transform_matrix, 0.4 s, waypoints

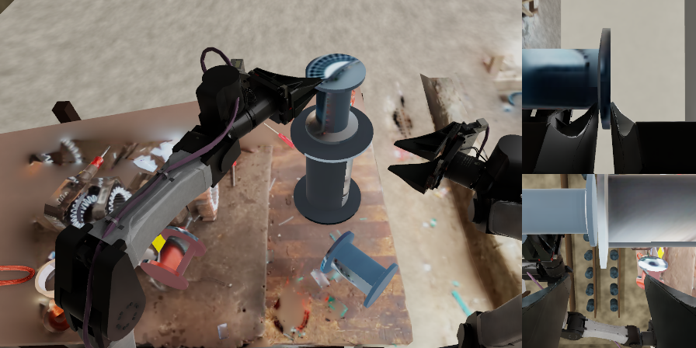R 352 -267 237, 75 66 0, 0 -1 -100, 71. L 427 -105 390, 60 -80 -1, 0 -1 100, 11. Camera -118 25 823, 64 -1 -77, -14 -99 -10
right matrix: 0.665 0.001 0.747 0.352 -0.747 -0.007 0.665 -0.267 0.006 -1.000 -0.004 0.237; gripper: 0.071
left matrix: 0.801 0.005 0.598 0.427 0.598 -0.013 -0.801 -0.105 0.004 1.000 -0.013 0.390; gripper: 0.011

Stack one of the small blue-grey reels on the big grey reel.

right matrix: 0.667 -0.004 0.745 0.352 -0.746 -0.006 0.666 -0.267 0.002 -1.000 -0.007 0.237; gripper: 0.072
left matrix: 0.798 -0.002 0.602 0.427 0.602 -0.005 -0.798 -0.107 0.005 1.000 -0.003 0.384; gripper: 0.000
